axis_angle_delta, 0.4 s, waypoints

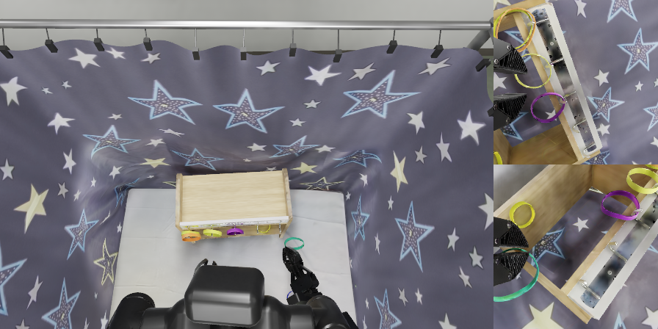R 227 -193 251, 91 37 -20, 42 -71 57, 5. L 180 86 281, 90 -34 25, -22 -88 -41, 24. Camera 65 -43 1498, 37 -1 -93, -2 -100 0

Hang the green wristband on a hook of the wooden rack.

right position: -0.4 4.6 5.2; rotation: -0.16 -0.90 0.40 14.9; gripper: 0.0
left position: 0.0 0.0 0.0; rotation: 0.12 0.91 0.40 0.1; gripper: 2.4
